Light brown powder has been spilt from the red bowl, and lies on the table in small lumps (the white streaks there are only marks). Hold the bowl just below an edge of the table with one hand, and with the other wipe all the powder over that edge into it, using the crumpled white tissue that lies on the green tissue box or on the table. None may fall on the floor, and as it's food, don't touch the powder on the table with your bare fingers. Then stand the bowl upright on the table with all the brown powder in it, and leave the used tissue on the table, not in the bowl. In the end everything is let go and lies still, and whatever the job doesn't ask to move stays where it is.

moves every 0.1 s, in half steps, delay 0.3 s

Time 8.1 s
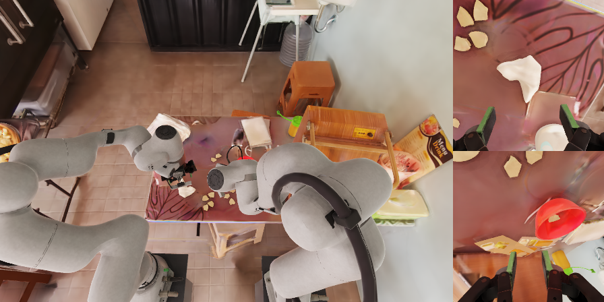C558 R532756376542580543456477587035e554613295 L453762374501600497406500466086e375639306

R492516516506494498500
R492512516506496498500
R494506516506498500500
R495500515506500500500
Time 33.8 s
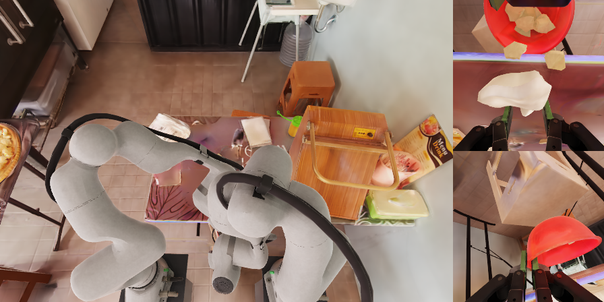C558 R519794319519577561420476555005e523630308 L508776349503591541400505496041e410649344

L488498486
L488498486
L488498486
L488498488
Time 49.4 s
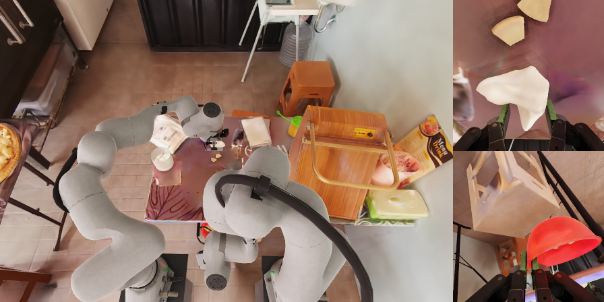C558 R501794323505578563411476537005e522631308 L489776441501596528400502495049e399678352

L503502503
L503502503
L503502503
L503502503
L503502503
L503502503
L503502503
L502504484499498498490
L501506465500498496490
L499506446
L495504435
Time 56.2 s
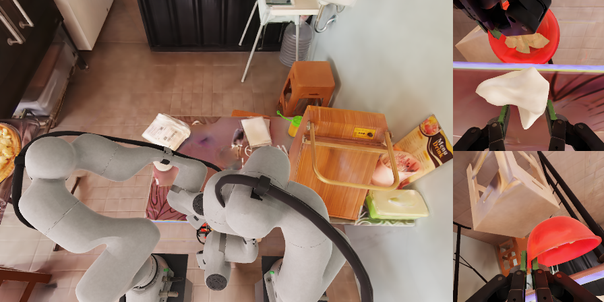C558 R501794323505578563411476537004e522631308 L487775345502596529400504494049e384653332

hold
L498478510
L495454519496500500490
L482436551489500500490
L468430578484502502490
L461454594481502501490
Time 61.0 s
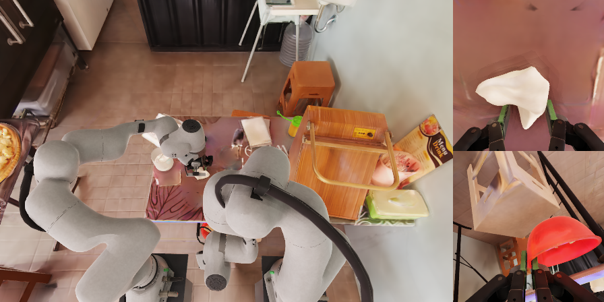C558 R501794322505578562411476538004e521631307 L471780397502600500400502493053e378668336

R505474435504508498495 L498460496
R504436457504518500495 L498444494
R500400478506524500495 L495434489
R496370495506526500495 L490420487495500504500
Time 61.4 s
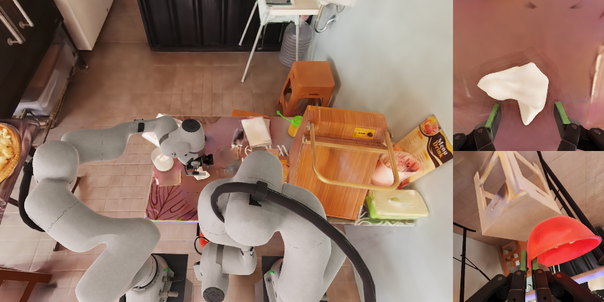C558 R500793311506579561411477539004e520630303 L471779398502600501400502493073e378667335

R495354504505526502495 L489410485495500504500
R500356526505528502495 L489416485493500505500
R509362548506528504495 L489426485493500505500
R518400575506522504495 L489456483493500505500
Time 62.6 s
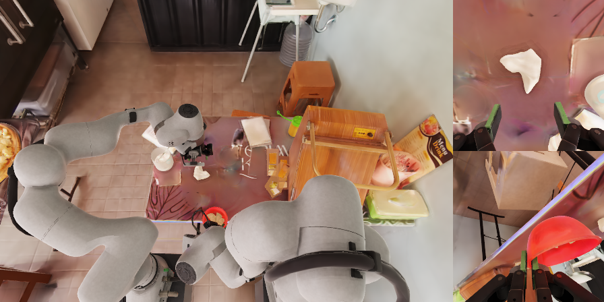C558 R503762323530577556433475570004e548612278 L471757398502600502400502493073e377658329

R510516587496502500495
R509522589495504498495
R505524574495504498495
R502540558495500498495
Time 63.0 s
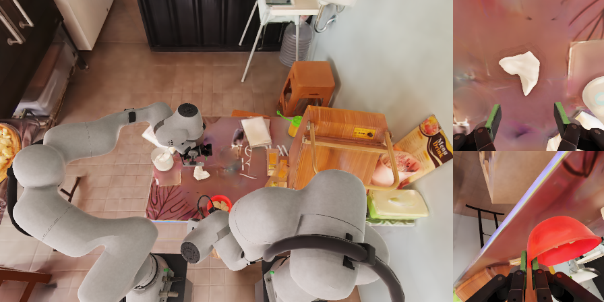C558 R507761335533576556437474573004e548613282 L470757397502600500400502493073e377658329

R499554544495498498495
R497558529
R495556519
R493548514
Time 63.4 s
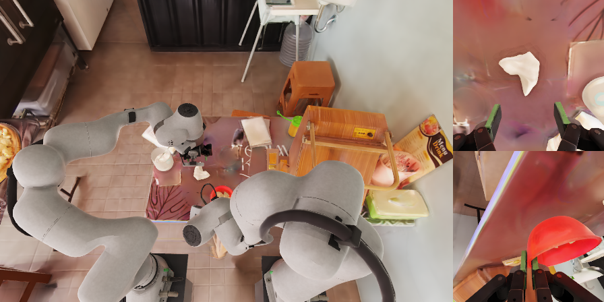C558 R509762345535577554439474575004e547614289 L470757397501600500400501493073e377657329

R494540511
R494528511
R496520512
R497514514
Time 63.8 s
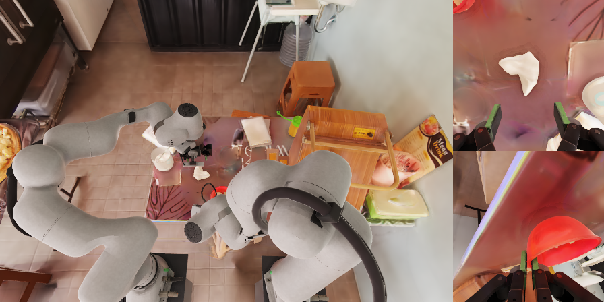C558 R509768346535578553439476576004e544616296 L470757397501600500400501493073e377657329

R500512515
R500510515502498499525
R501510513502498499525
R500510511502498499524
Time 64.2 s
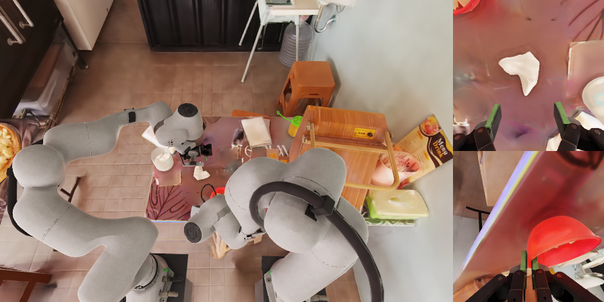C558 R508770346535578552439476576004e542617298 L470757397502600500400502493073e377658329

R500508506502500499515
R494492492500500500506
R487474479
R481454471
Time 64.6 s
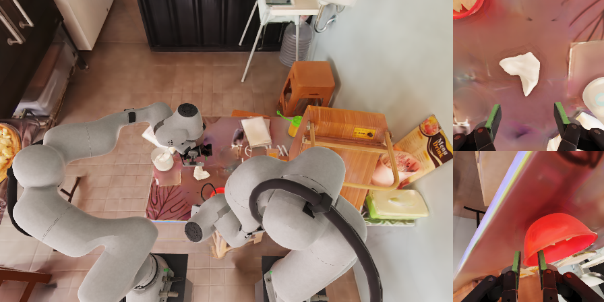C558 R508771348534578553439476575026e542617299 L471757397502600500400502493073e376658329

R481436465
R485420469
R494416474
R504420479503496497500
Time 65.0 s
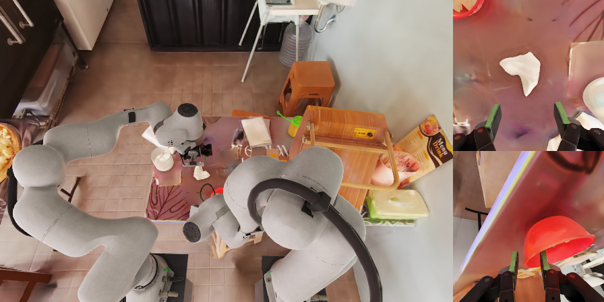C558 R506770346534578552440476576030e542617298 L471757397502600500400502493073e376658329

R512430482502496495500
R516446482502496495500
R517454484
R516460482
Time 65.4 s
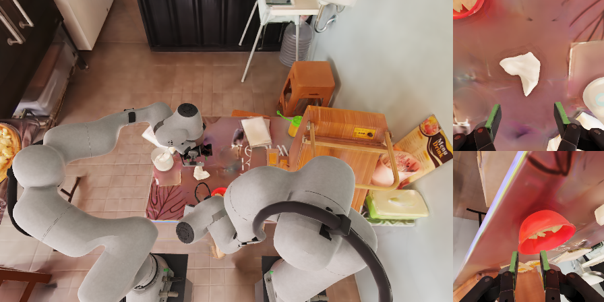C558 R503762344534579552440475576030e545614290 L471757397502600500400502493073e376658329

R515460483
R513460484
R513460484
R513462484
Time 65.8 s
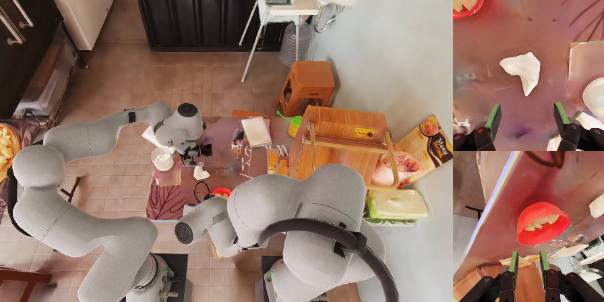C558 R503758344534578553440475576030e548613285 L471757397502600500400502493073e376658329

R513468484
R514474486
R515480485
R515482485
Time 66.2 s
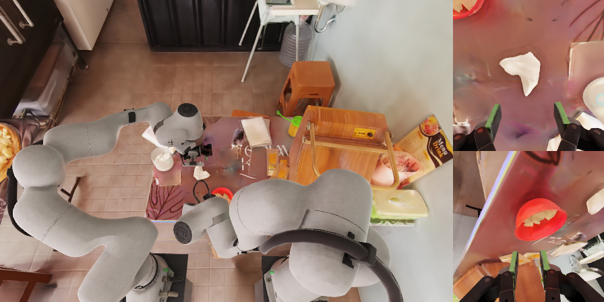C558 R502755343534578553440475576030e550612282 L471757397502600500400502493073e376658329

R515484485
R514484486
R511482489
R508484492
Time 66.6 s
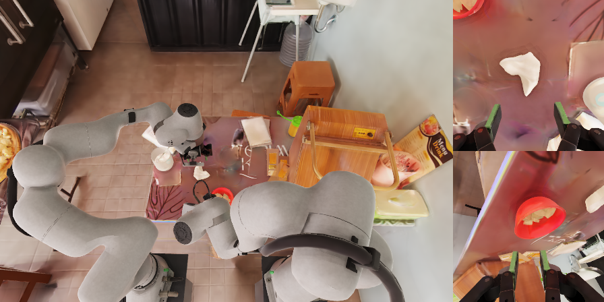C558 R503754343534578553440475576030e551612280 L471757397502600500400502493073e376658329

R504488498
R502496499
hold
R498504501
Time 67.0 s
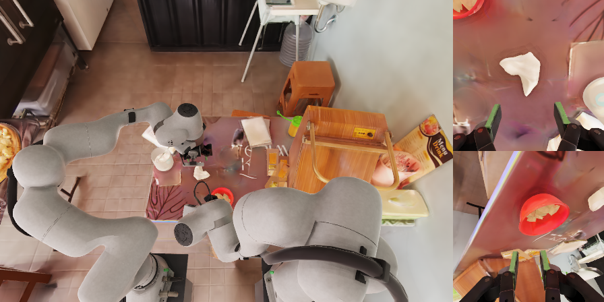C558 R504752341534577553438476575030e552612277 L471757397502600500400502493073e376658329

R496506500
R496506500
R496506500
R496506500
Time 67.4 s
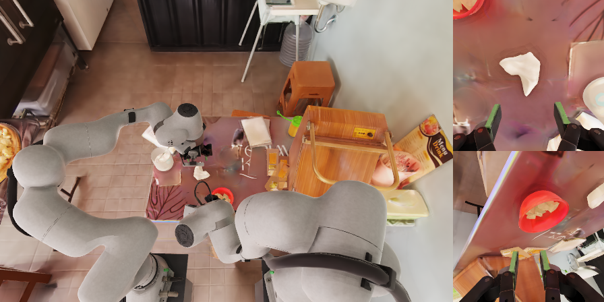C558 R505751341534577554438475575030e553611275 L471757397502600500400502493073e376658329

R496506500
R496506500
R496506500
R496504502
R496502502
R496502502
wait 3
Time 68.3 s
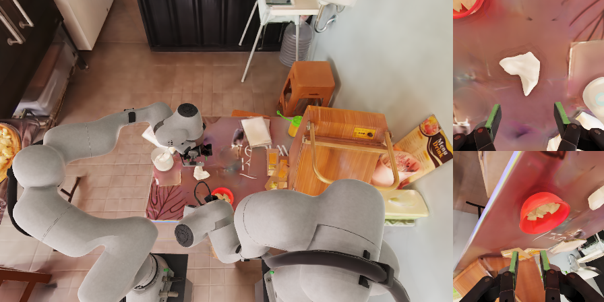C558 R504752341534577553438476575030e553611276 L471757397502600500400502493073e376658329

hold
hold
hold
hold
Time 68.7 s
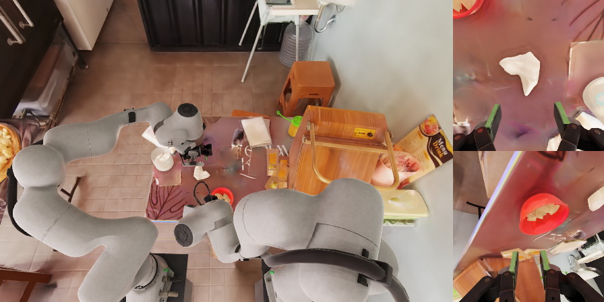C558 R504752341534577553438476575030e553611276 L471757397502600500400502493073e376658329

hold
hold
hold
hold
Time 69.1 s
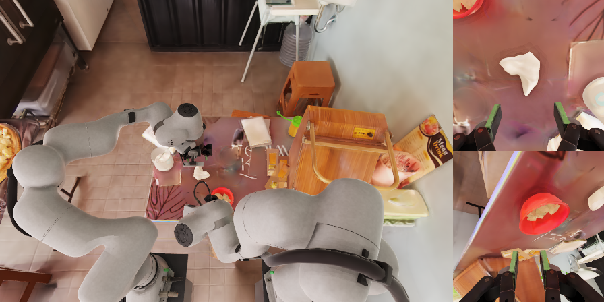C558 R504752341535577553438476575030e553611276 L471757397502600500400502493073e376658329

hold
hold
hold
hold
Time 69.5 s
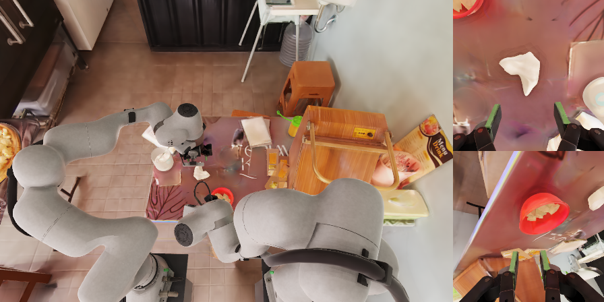C558 R504752341535577553439476575030e553611276 L471757397502600500400502493073e376658329

done
